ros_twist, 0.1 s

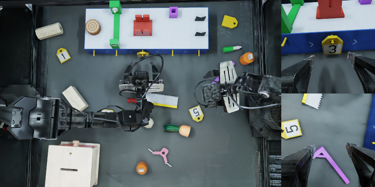R 80 -215 90, 9 47 -88, 97 18 19, 56. L 174 8 45, 94 0 -35, 0 -100 -1, 61. Camera -5 -37 868, 8 6 -99, 0 -100 -6

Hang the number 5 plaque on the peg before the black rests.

right_twist: {linear: {x: -0.066, y: 0.010, z: -0.020}, angular: {x: -0.35, y: -0.33, z: 1.11}}
right_gripper: {position: 0.056}
left_twist: {linear: {x: -0.029, y: 0.007, z: 0.012}, angular: {x: 0.00, y: 0.00, z: 0.00}}
left_gripper: {position: 0.061}
